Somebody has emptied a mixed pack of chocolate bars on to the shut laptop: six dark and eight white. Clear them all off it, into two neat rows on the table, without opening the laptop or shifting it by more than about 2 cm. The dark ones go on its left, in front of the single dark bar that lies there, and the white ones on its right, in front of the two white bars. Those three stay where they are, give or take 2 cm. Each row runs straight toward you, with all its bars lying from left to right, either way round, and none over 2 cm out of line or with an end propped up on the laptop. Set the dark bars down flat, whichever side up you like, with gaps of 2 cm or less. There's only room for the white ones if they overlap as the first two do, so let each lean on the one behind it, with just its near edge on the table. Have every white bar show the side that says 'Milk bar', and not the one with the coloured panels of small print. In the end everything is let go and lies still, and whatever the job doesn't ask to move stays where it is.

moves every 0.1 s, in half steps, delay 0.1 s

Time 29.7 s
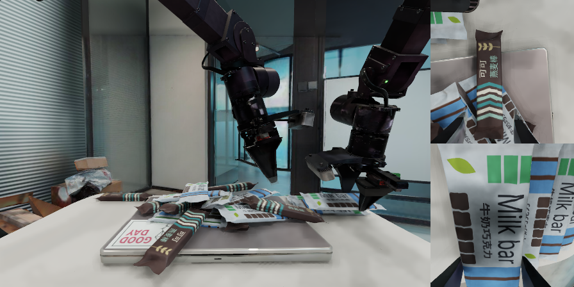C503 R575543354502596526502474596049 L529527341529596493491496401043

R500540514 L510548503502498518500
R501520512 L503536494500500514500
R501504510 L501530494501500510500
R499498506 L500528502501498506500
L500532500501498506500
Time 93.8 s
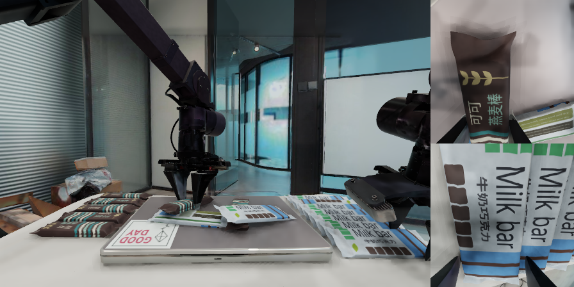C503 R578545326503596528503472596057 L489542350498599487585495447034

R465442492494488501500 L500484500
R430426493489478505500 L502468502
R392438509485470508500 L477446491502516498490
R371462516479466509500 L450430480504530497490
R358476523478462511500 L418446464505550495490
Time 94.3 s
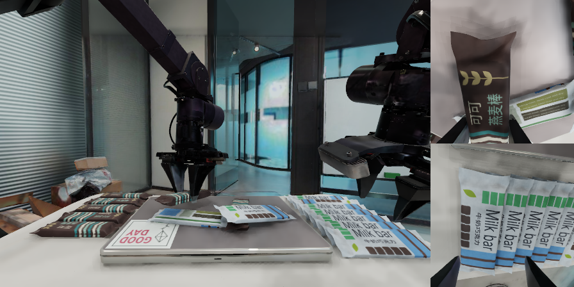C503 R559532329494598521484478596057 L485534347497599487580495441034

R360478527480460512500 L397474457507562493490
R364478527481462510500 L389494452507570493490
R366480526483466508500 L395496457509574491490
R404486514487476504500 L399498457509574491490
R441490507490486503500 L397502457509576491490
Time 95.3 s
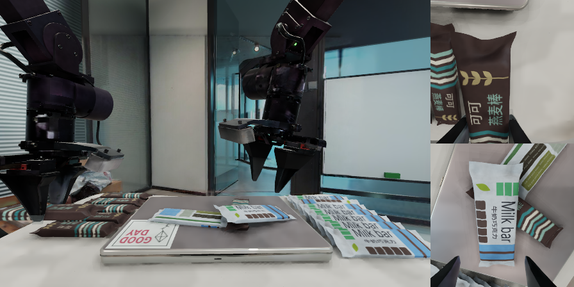C503 R524527337482598504457489590057 L439537324498600496501496400034

R499498496 L501508506502508496490
L505502505
L504502502
L504502502
L504502502
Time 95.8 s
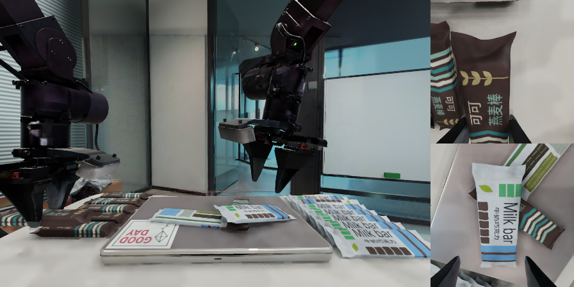C503 R524527337482598503457489589057 L439538324498600496499496400034

L504502502
L504500502
hold
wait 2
R492522503500500500505 L499516508
R483538506500500500505 L500530514
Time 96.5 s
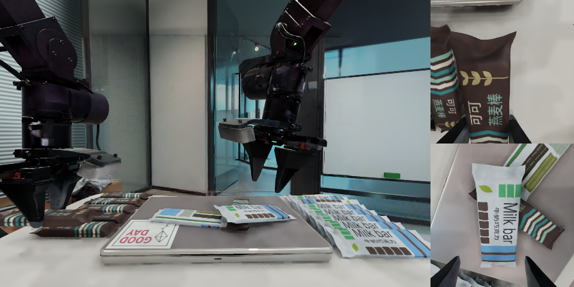C503 R524527337482598503456489589058 L439539325499600496498496400034

R481546508 L500532516
R492530503 L501518512
R496526501 L501516508
R496528501 L500518502
R498530500 L500518500
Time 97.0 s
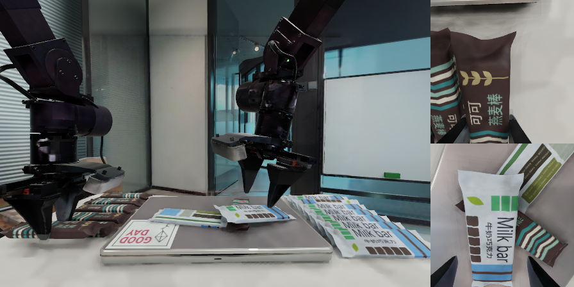C503 R521535338481598503455489589061 L440545327499600496498496400034

R498524500 L498514498
R498522502 L498514500
R498522502 L498514498
R500522500 L500514498
R500522500 L500512498
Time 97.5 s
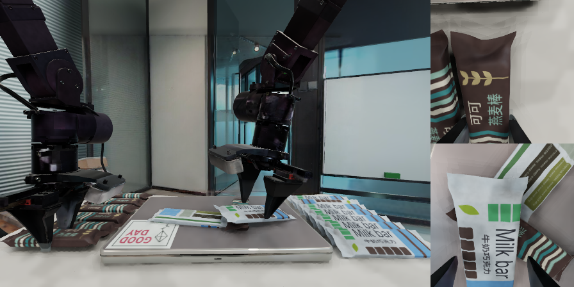C503 R520539338481598503456489589061 L439548327499600497498497400034

R502516498 L498508498
R502510498 L499504496
R502506498 L499502496
R502506500 L499502496
R504506500
R504506500 L499502496
R504506500
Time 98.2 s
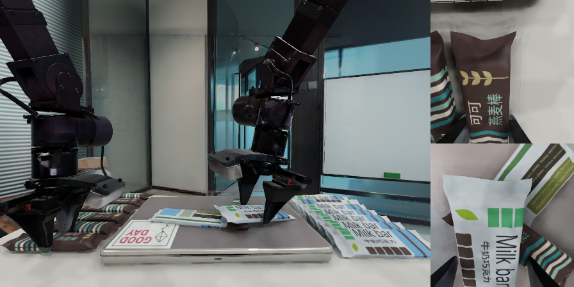C503 R520540338481598503456489589061 L439549327499600497498497400034

R504504499
hold
hold
R502502500500500498460 L500500500500498500514
R502502500500500498460 L500500500500498500506
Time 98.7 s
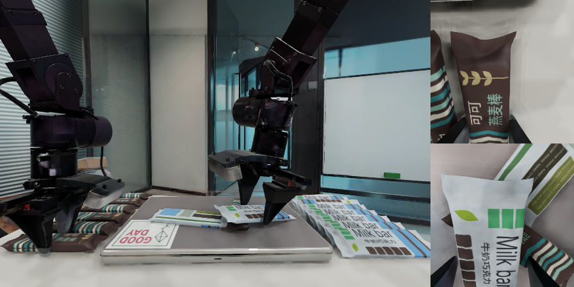C503 R520541339481598504456488589049 L439549327499600496498496400038

R502502496498500500460
R502502496498500500460
R500502496498500500460
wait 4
L500482500
L500466502
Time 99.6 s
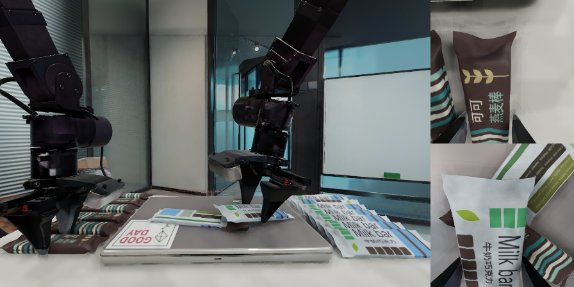C503 R520541338481598504456488589049 L439548327499600496499496400040

R502482498 L531438510500482500500
R504466499 L561422516500466500500
R536446482504510499490 L598438520500444502500
R561430477514520500490 L618460521498430502500
R596452460519532494490 L624478522498422502500
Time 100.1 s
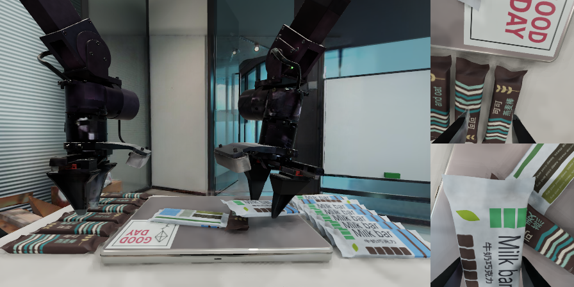C503 R530533331485599505463490592049 L460534333500600498532498405040

R611480449523538493490 L620480523498418502500
R617496448523540491490 L620482525500416504500
R614498456527542493490 L620482525500416504500
R610502457527538493490 L620482525500416504500
R608504457525534493490 L620480527501416504500
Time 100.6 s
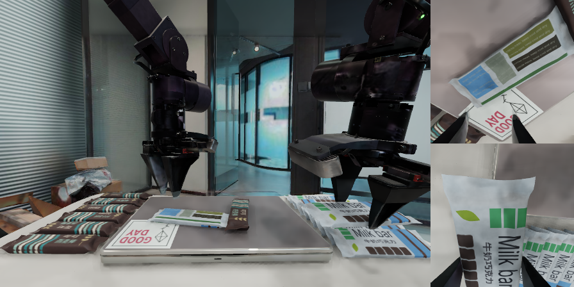C503 R556533315496598519490480598049 L488531340501600498578498437040

R571510479519524494490 L620482527501422504500
R536516498515514496490 L618482525499430506500
R510508515514504500490 L581486516499450506500
R501496520512502501490 L546490506499466506500
R497490522510500501490 L514492502499482506500
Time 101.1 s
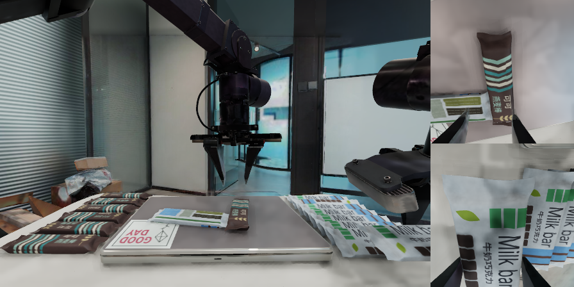C503 R567537309502597525501475597049 L514528346501600498598499480040

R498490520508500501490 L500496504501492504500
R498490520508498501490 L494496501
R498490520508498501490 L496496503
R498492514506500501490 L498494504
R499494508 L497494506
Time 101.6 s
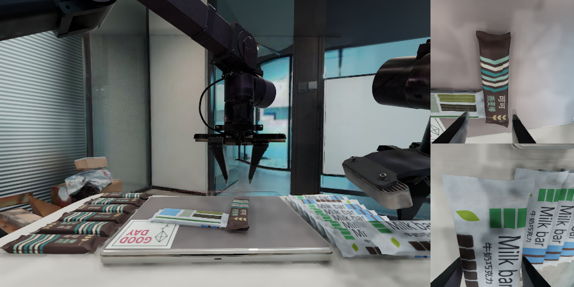C503 R566536311501596527501473596049 L514529345499600497598500482040

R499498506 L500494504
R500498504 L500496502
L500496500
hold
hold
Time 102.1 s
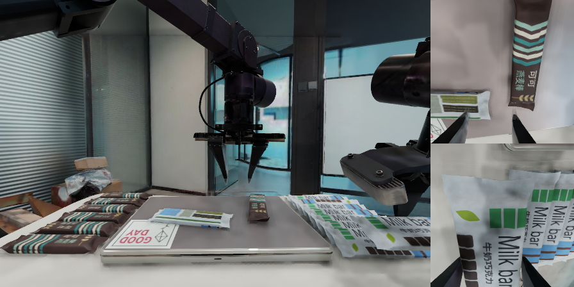C503 R566536312501596528501472596049 L514528346499600498598501482040

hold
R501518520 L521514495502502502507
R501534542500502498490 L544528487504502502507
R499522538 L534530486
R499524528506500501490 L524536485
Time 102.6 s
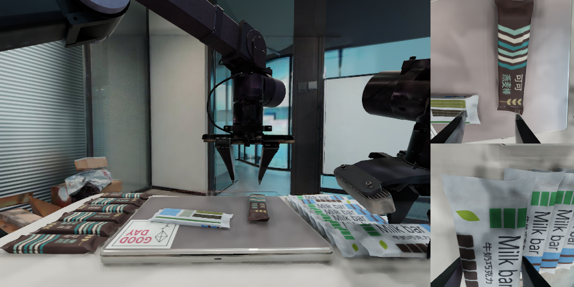C503 R566540317502596527502472596049 L520531344498600500598502480046

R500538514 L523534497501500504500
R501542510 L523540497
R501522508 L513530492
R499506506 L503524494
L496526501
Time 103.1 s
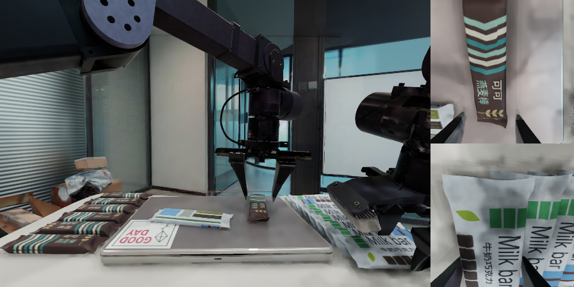C503 R567546319502596529502471596049 L523537343496600501598504480046

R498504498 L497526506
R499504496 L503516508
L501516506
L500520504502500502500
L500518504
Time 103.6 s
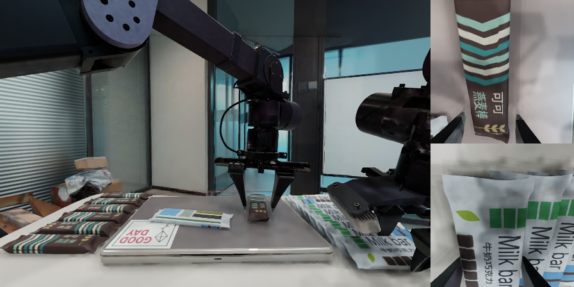C503 R567547319502596529502471596049 L523541343496600501598504480046

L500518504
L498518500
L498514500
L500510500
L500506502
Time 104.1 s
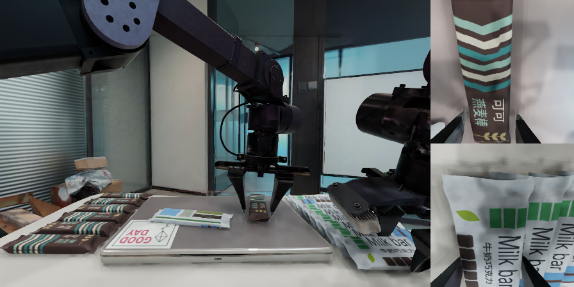C503 R567547319502596529502471596049 L523543343495600501598505480046

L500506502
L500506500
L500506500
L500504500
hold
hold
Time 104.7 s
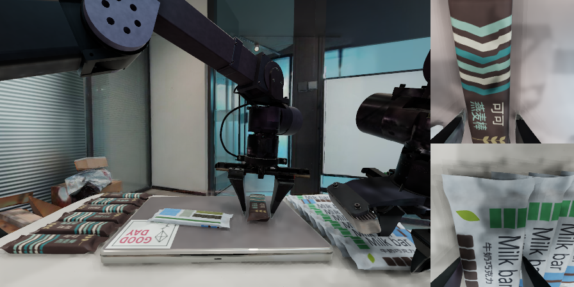C503 R567547319502596529502471596049 L523544343495600501598505480046

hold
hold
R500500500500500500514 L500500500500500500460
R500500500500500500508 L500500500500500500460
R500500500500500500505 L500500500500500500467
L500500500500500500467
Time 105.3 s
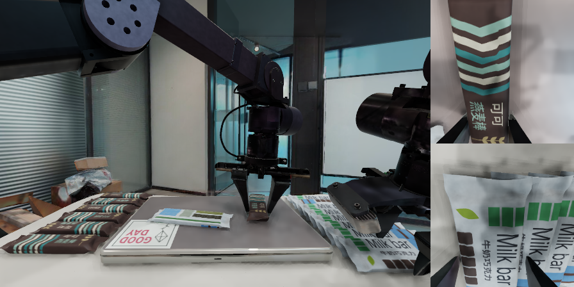C503 R567547319502596529502471596057 L523544343495600501598505480034

L500500500500500500467
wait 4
R500484496
R499468492
R500438486494498519500 L500482500
R500416482487494539500 L500464500
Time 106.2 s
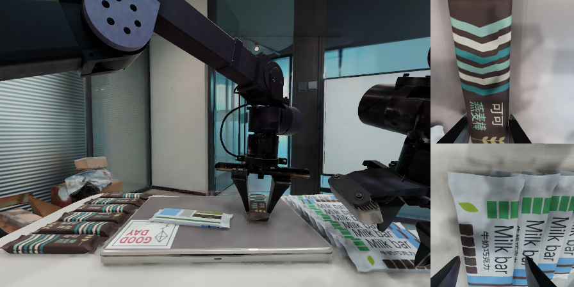C503 R567538318495596529505472596057 L523542344496600502598505480034

R499412492481490556500 L461448487500516500490
R496420498476484565500 L421444472498532502490
R493422505477482572500 L393454469500548496490
R491422507479482572500 L382472473505556493490
R493418509479484572500 L373492468503564494490
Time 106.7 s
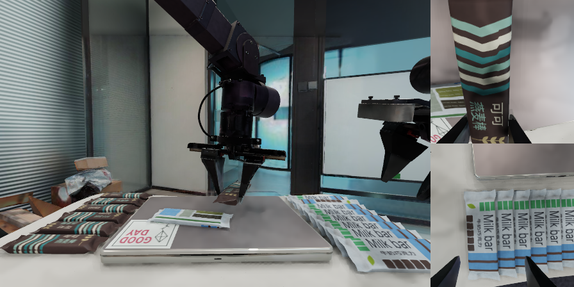C503 R569520322450586514508488599057 L502533336493600500590506458034

R495412511479486570500 L373496468503568494490
R493426505485490555500 L375496468503572494490
R490444501489492539500 L375498466501574494490
R490468497493496521500 L373500464501576494490
R493484495497498510500 L372502462500576496490
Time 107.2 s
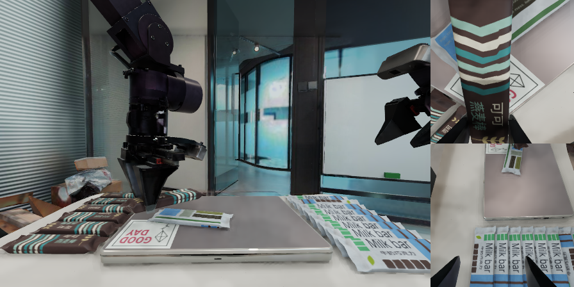C503 R569507325423563502502500600057 L465533324496600502552504415034

R495492495 L374504462499574496490
R496492498 L374506462499572496490
R496494498 L376508460499566496490
R496494498 L378510461499562496490
R498496498 L421518472500548496490
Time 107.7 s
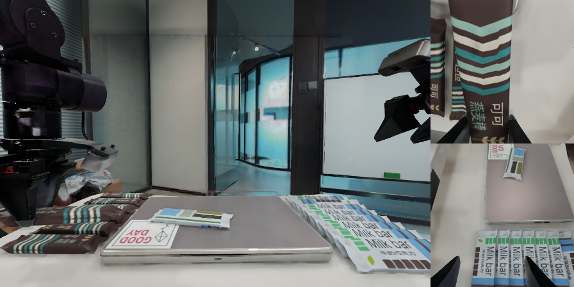C503 R569506325422563501502500600057 L435534315497600501512502401034

R498496500 L462524485500534496490
L492518497501518494490
L502508500500508496490
L508504499499504496490
L506502497
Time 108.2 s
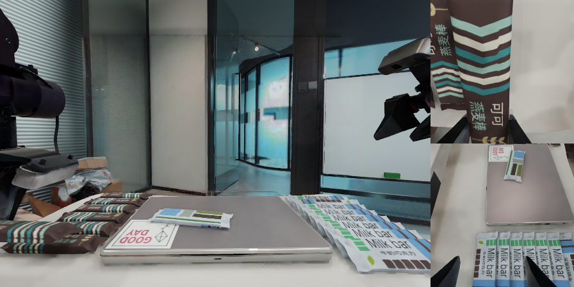C503 R569506325422562501502500600057 L429537314497600502499502400034

L506502497
L506502497
L506502497
L504500497
hold
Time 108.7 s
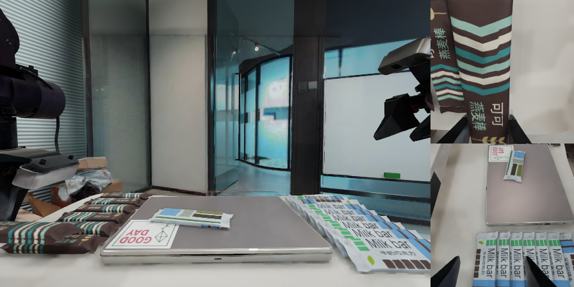C503 R569506325422562501502500600057 L430537314499600502498502400034

hold
hold
L500518504
L501532510
L500534514
L500520514504500499490
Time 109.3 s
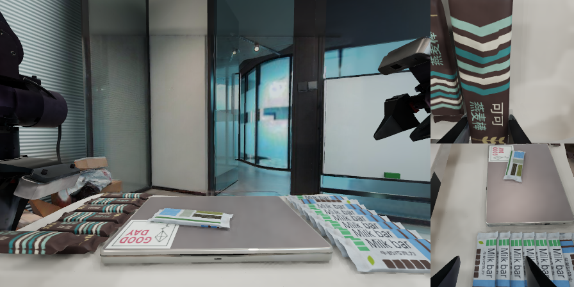C503 R569506325422562501502500600057 L430542314499600500498500400034

L501516510
L499518506
L500518504
L500516504
L500516504
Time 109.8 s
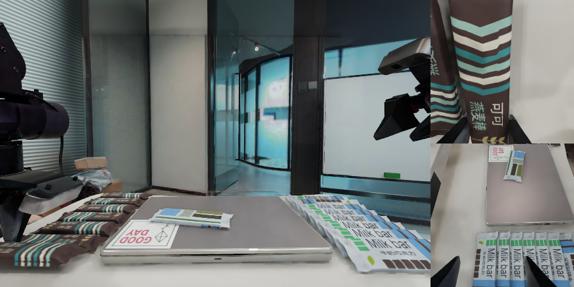C503 R569506325422562501502500600057 L430546315500600501498501400034

L500516504
L500514504
L500508504
L500504504
hold
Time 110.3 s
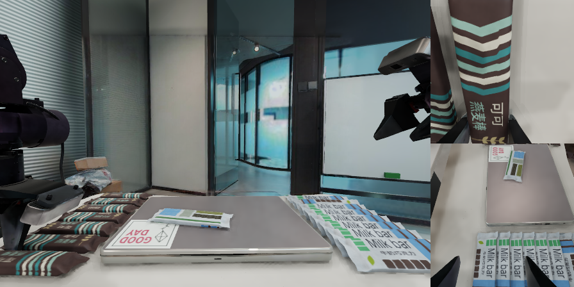C503 R569506325422562501502500600057 L430548315500600501498501400034

hold
hold
L500500502500498498514
L500500502500498498506
hold
hold
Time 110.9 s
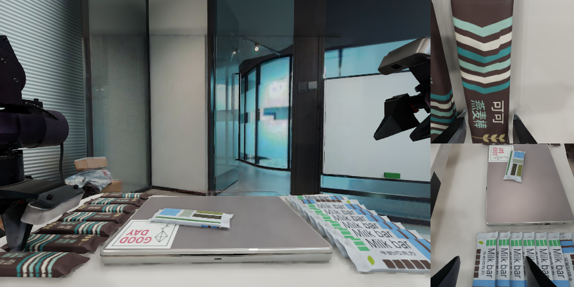C503 R569506325422562501502500600057 L430548316500600501498501400040

hold
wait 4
L500484500
L500466498
L527440507500504502500
L557424515498506502500
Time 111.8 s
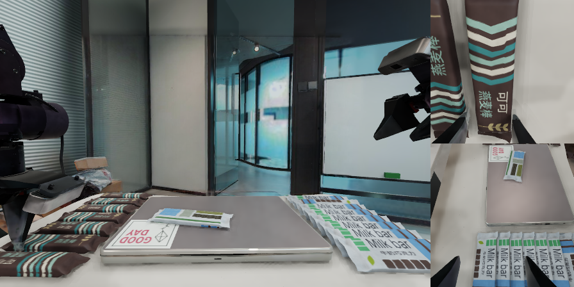C503 R569506325422562501502500600057 L432542317500600502497502400040

L591438528498506502500
L611460534496506501500
L622476537496506503500
L622480541498506504500
L622480543500506504500
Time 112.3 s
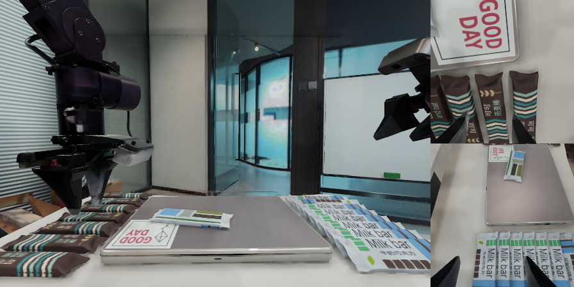C503 R569506325422562501502500600057 L463532329501600502486502401040

L619480545500506504500
L618482543500506504500
L614482540498504504500
L579486528
L546490516500500504500
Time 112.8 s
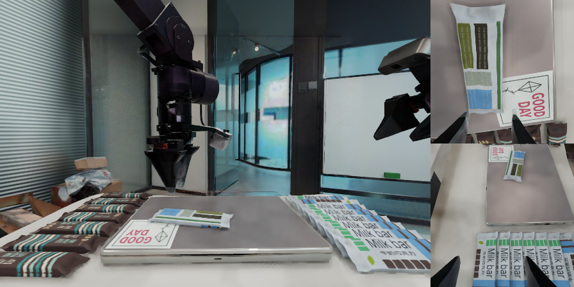C503 R569506325422562501502500600057 L489528339502600502480502402040

L516496502
hold
hold
L498496502
L498496502
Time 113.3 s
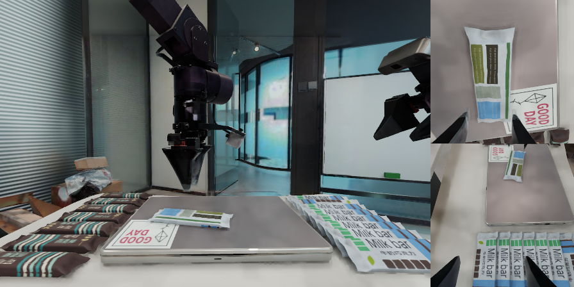C503 R569506325422562501502500600057 L491528339500600501481501402040

hold
hold
hold
hold
L500526502500500500523
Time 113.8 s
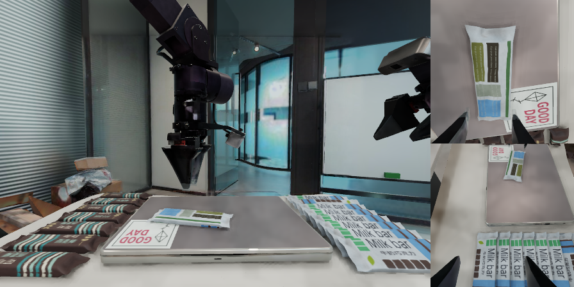C503 R569506325422562501502500600057 L491528339499600501481501402044

L500546502498500500523
L500554502498500500513
L501532504
L501526504
L502528502
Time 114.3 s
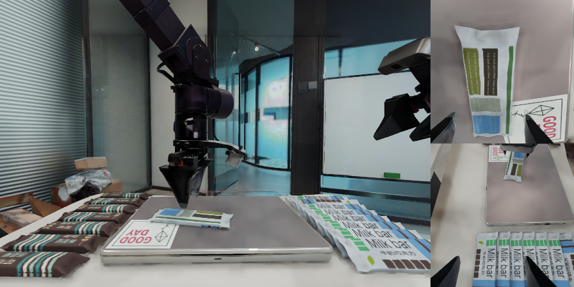C503 R569506325422562501502500600057 L491536340499600501481500402062

L500530500
L502524502
L502520502
L500520500
L500518500
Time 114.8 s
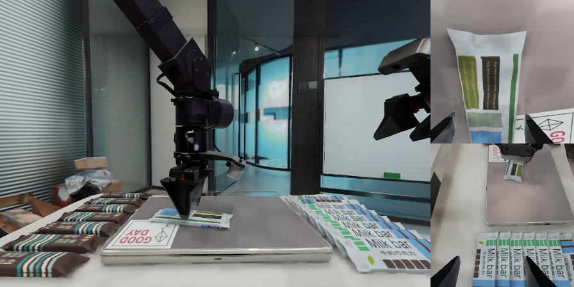C503 R569506325422562501502500600057 L491541340499600501482500402062

L500518500
L500516500
L500510500
L500506500
hold
